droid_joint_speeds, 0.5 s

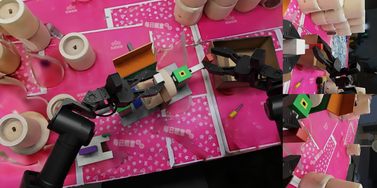R joints 11 -34 -17 -105 -19 26 50, 503 -321 168, 68 58 -46, 64 -77 -3, 59. L joints -25 30 -37 -108 24 30 -40, 439 -90 243, 21 -92 -32, -98 -22 -1, 32. Camera 213 28 1021, 24 -6 -97, -25 -97 0

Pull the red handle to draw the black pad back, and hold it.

[0.00, 0.00, 0.00, 0.00, 0.00, 0.00, 0.00, 0.49, 0.23, 0.10, -0.02, -0.39, 0.01, 0.11, 0.20, 1.00]
